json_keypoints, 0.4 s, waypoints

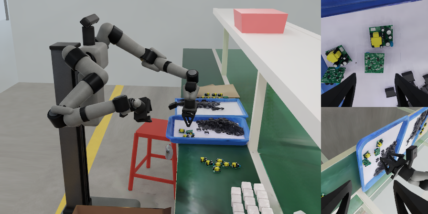R 311 -195 188, 39 67 -64, -7 71 70, 56. L 494 10 72, 0 0 -100, 12 99 0, 50. Camera 521 -1820 827, -9 94 -34, 100 10 0
{"right": {"points": [264.8, -275.3, 264.4, 314.3, -222.1, 161.7, 308.7, -168.4, 214.6]}, "left": {"points": [494.5, 10.1, 192.4, 498.2, 44.6, 72.2, 489.7, -25.2, 72.5]}}

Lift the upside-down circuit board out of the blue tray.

{"right": {"points": [277.9, -270.3, 247.8, 324.6, -207.5, 149.2, 319.8, -158.7, 207.3]}, "left": {"points": [495.6, 6.9, 181.4, 499.7, 41.4, 61.3, 490.8, -28.3, 61.6]}}
